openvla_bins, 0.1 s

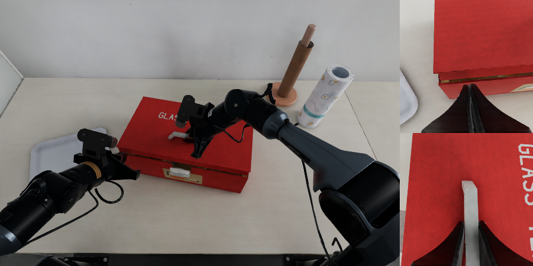R -31 11 639, -56 31 76, 23 -83 51, 13. L -210 66 605, 18 -17 97, 96 24 -14, 0. Camera 718, 1 -54 -84

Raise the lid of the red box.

129 124 126 129 127 129 20 130 123 131 128 128 128 0
